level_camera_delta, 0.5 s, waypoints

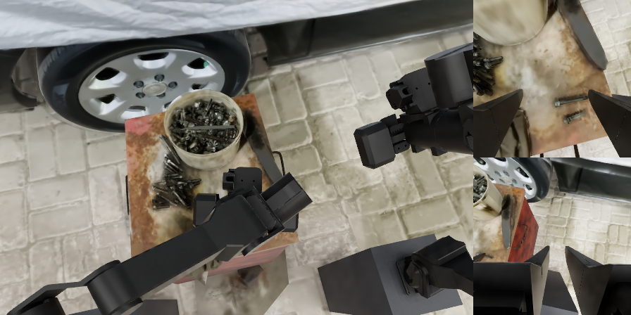R 255 553 270, -19 87 46, 92 0 38, 20. L 16 712 174, 0 91 42, 100 2 -3, 86. Camera 759, 0 93 36, 100 0 0

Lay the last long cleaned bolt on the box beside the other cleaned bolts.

R500500500 L367505577508573496500
